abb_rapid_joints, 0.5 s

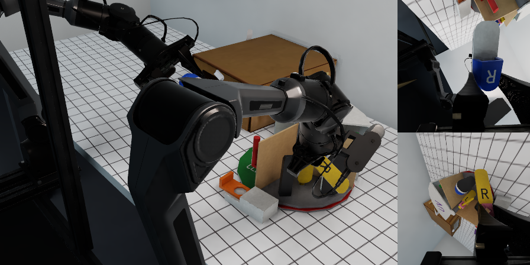R joints 4 80 -58 30 42 67, 347 -206 178, 49 33 -81, -84 -8 -54, 20. L joints -31 72 -51 -79 50 -57, 212 6 281, 17 -92 -35, 90 0 44, 46. Camera -207 -587 626, 51 68 -53, 80 -60 0
T_ROB_R: MoveAbsJ [4.3,79.7,-57.6,30.0,42.4,67.1], vmax, fine, tool0;
T_ROB_R: g_MoveTo 19.6;
T_ROB_L: MoveAbsJ [-31.0,71.9,-50.7,-78.6,49.6,-57.0], vmax, fine, tool0;
T_ROB_L: g_MoveTo 46.0;

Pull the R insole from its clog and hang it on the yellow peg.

T_ROB_R: MoveAbsJ [-3.7,86.4,-57.3,43.7,47.9,72.8], vmax, fine, tool0;
T_ROB_R: g_MoveTo 0.0;
T_ROB_L: MoveAbsJ [-30.5,72.1,-51.3,-79.7,49.1,-56.5], vmax, fine, tool0;
T_ROB_L: g_MoveTo 0.0;
